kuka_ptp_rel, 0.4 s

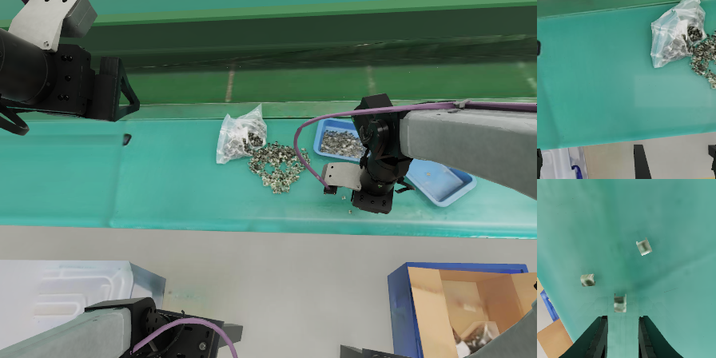R joints 19 109 65 -46 0 -63, 305 -122 26, 0 0 -100, 99 -14 0, 16. L joints 14 73 91 -79 5 12, 271 281 317, 48 3 -88, 1 -100 -2, 90. Camera 57 0 559, 46 14 -88, 16 -98 -8

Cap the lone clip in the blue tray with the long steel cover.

R: PTP_REL {A1 0.42, A2 0.98, A3 -0.73, A4 1.67, A5 -0.03, A6 0.54}
R: GRIP(16.3)
